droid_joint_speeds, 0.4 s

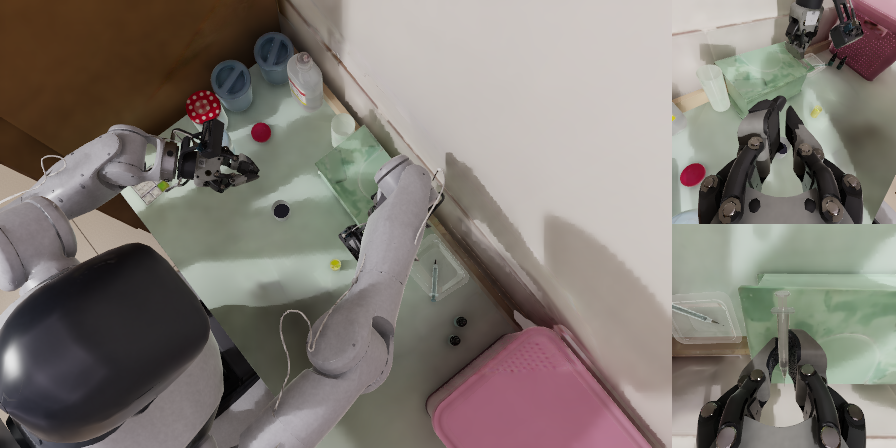R joints 10 -97 -44 -35 -127 -33 -69, 512 -40 148, -11 1 -99, 1 100 1, 9. L joints 115 -66 -103 -129 45 -34 -28, 349 179 253, 70 -67 -25, -64 -74 19, 0. Camera 291 -147 1471, 10 12 -99, 78 -63 0

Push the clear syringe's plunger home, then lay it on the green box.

[0.00, 0.00, 0.00, -0.01, 0.00, 0.00, 0.00, 1.00, 0.00, 0.00, 0.00, 0.00, 0.00, 0.00, 0.00, 1.00]
